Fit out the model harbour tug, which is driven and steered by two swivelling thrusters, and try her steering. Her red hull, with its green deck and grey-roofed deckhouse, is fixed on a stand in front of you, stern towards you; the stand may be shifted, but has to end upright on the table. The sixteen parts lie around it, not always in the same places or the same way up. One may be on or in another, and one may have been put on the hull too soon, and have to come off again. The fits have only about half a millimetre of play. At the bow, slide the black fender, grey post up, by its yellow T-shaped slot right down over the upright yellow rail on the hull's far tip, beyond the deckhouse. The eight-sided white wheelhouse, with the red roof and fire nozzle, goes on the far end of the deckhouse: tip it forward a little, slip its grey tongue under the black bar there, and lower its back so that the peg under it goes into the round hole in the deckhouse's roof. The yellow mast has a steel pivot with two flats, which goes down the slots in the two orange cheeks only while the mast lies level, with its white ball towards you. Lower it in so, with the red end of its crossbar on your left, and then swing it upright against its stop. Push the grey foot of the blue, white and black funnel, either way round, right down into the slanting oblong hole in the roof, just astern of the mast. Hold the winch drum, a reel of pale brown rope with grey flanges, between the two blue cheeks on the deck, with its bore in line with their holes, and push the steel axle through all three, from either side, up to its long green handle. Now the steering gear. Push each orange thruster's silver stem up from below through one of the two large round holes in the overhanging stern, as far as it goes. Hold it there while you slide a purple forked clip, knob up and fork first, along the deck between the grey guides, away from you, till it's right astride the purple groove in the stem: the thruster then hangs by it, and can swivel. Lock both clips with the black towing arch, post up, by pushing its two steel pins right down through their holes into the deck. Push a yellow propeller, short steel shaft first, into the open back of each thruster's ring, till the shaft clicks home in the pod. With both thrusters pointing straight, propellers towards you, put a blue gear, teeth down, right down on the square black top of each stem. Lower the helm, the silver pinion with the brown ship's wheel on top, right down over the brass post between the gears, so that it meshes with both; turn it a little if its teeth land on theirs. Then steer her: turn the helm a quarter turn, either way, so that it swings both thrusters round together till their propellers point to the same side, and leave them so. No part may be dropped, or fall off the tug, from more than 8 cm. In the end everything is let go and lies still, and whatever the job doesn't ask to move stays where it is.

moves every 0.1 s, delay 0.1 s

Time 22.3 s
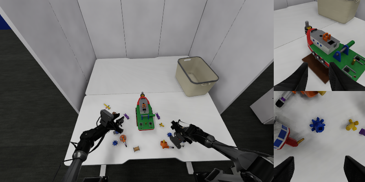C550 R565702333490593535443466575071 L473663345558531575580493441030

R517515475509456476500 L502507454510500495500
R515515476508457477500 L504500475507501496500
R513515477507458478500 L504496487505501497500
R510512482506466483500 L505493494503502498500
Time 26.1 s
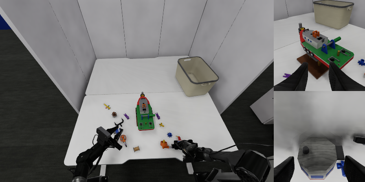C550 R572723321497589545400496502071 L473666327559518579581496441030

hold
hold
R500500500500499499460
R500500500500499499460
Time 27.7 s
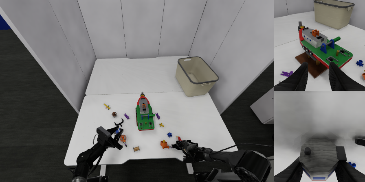C550 R572723320498590544400497502046 L473667327559519579581492442030

R493469505502505507490 L503511515467482476500
R488470503501509512490 L503512517465478474500
R479474504500518522490 L505508519467475472500
R472478505499525530490 L505505520469473471500
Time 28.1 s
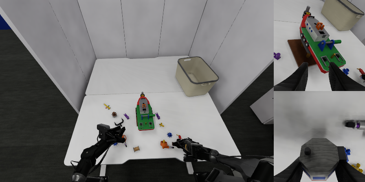C550 R571716321495590544401492506046 L474671330552530580581455463030

R467478507498529536490 L508499521474471469500
R464477508498531539490 L510493520477470468500
R460474512497531541490 L513487519481471466500
R458472514496531542490 L512485517483472468500
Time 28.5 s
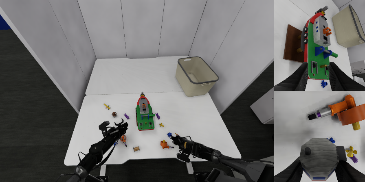C550 R564711322479587544417460539046 L477674334540539583560420509030

R468477512498520530490 L510488513489479474500
R467475513496520530490 L514482512493480472500
R464473515495522533490 L519476512495479467500
R458468517492526540490 L524467510496478460500
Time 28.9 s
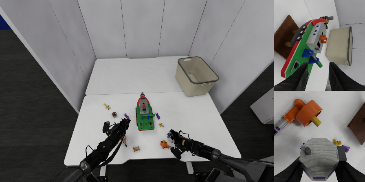C550 R556705325464580548448440561046 L483673335534541585524409534030

R455465518490528543490 L525462508497478457500
R456462517489526543490 L526460504498482456500
R457460517488525544490 L526459501499484456500
R458458517486524544490 L521466500500489464500
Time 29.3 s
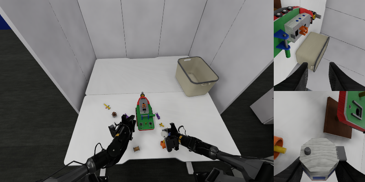C550 R546698330449568552496437578046 L494664335531532589472413541030

R459456517485523544490 L516472499501492473500
R461454516484521545490 L509481501502495485500
R462453515483520545490 L505487502503497493500
R464451514482517545490 L503491502504498498500
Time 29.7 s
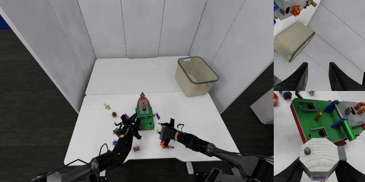C550 R536689334438553558542461582046 L500658335532525592445426539030

R465450513482516545490 L503492502504499500500
R467448513480515546490 L503493502504499501500
R469447512481513545490 L502493502503500501500
R472446512479511546490 L502494502
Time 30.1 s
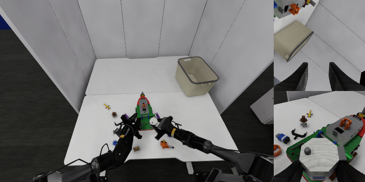C550 R527679338430536562567504574046 L500657335531523592444426538030

R474445511479510546490 L501496501
R476444509478508547490 L500498501
R477443508478506546490
R480443508479504545490
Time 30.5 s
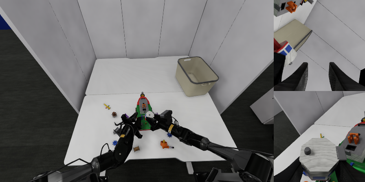C550 R520670341427522564566547559046 L500656335531522592444425537030

R482444507479502544490
R487452505484501536490
R490460503489500529490
R494471501495500518490
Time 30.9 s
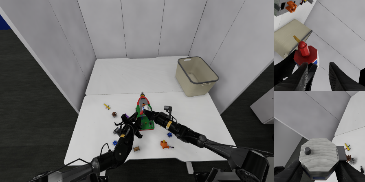C550 R514658343425506566540583538046 L500656335531522592444425537030

R496478499500499511490
R497482499502499506490
R497482499503499505490
R498483499503499504490
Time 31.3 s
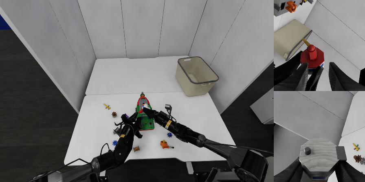C550 R513655343425502566530590531046 L500656335531522592444425536030

R498484499503499504490
R498486498503499503490
R499490498503499502490
R499493498
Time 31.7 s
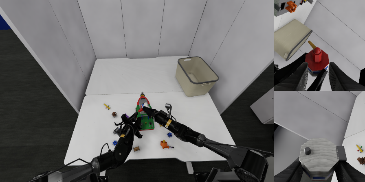C550 R512653344425499566528591532046 L500656335531522592444425536030

R500496498
R500497499
R500498499
hold
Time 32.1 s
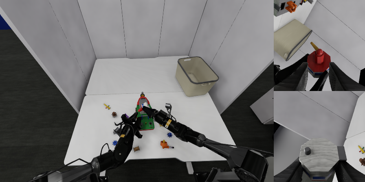C550 R512652343425498566527590533046 L500656335531522592444425536030

hold
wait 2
L502501504
L503501508
L505502514500500500500
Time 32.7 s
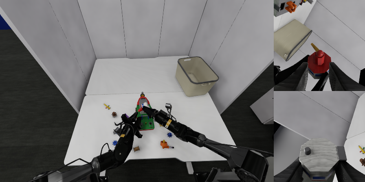C550 R512651343425498566527590534046 L500656336531522592445425536030

L506502517
L506502516500500500500
L504502510
L504502508
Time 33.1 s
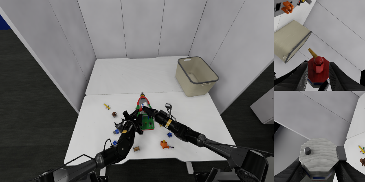C550 R512651343425498566527590534046 L502657341531522593445425536031

L504502508
L504502509
L504502508
L503501506
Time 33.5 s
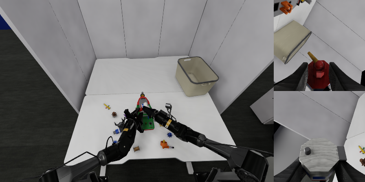C550 R512651343425498566527590534046 L503657343531522593445424536031

L502501506
L502501506
L502501505
L502501503
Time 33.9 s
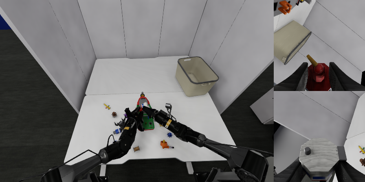C550 R512651343425498566527590534046 L504658345531522593445424536031

hold
hold
hold
hold
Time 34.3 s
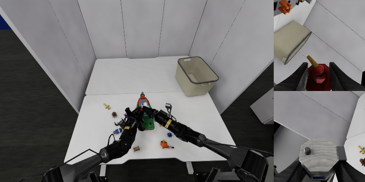C550 R512651343425498566527590534046 L504658346531522593445425536031

L500500500500500500469
L500500500500500500469
L500500500500500500483
L500500500501500501484
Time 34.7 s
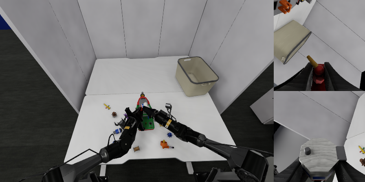C550 R512651343425498566527590534046 L504658346531522593444425536017

L500500500501500501484
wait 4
R500500500500500500516 L498500508500500505490
R501500500500500500516 L496500516499500508490
R500500500500500500514 L491494534499502516490
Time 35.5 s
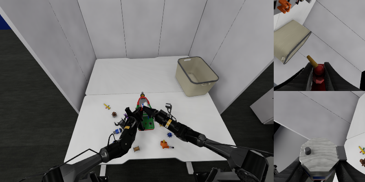C550 R512651343425497566527590534053 L504658347531522593446424536016

L488486547498504519490
R504500497 L486477553502508522490
R509501494 L488470551507512522490
R517503490501500499500 L497473540512515525490
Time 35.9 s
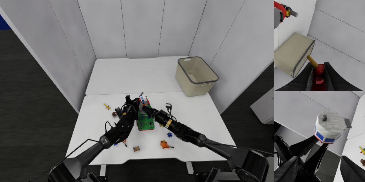C550 R512650343425497566526590535061 L498653363528528592468413537016

R522508488501501497500 L505479530515516529490
R521514501508500489500 L513490521516517533490
R517518515515500482500 L518497517517517536490
R513527531523499473500 L518502515517517537490
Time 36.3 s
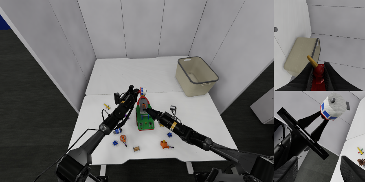C550 R518650341424496565530586541061 L497648375535526590506403525016

R510535540528497467500 L518504514518517537490
R514544547529495463500 L516506514518517536490
R518549548529493461500 L516507514518518536490
R525555544526491462500 L517509513515520534490
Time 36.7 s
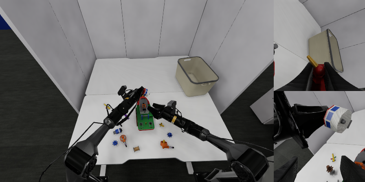C550 R522658352422501562550560562061 L502650381540527588547412505016

R529559541523490463500 L519510512513522533490
R527551530516491471500 L517515510509525532490
R523541522511493478500 L515519509507528533490
R514525512505496488500 L508524507505528533490
